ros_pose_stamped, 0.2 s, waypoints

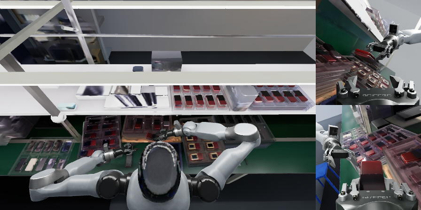R 376 49 272, 0 88 -48, 95 -15 -28, 53. L 308 161 252, 36 -93 -1, -79 -31 53, 73. Camera -127 0 1282, 63 2 -77, 4 -100 0
right_pose: {position: {x: 0.3760, y: 0.0488, z: 0.2716}, orientation: {x: -0.698, y: -0.505, z: -0.297, w: 0.413}}
right_gripper: {position: 0.0531}
left_pose: {position: {x: 0.3076, y: 0.1614, z: 0.2520}, orientation: {x: 0.673, y: -0.225, z: 0.448, w: 0.544}}
left_gripper: {position: 0.0727}

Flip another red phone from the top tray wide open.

right_pose: {position: {x: 0.3643, y: 0.0345, z: 0.2876}, orientation: {x: -0.667, y: -0.537, z: -0.259, w: 0.447}}
right_gripper: {position: 0.0365}
left_pose: {position: {x: 0.2997, y: 0.1532, z: 0.2765}, orientation: {x: 0.621, y: -0.261, z: 0.460, w: 0.578}}
left_gripper: {position: 0.0729}
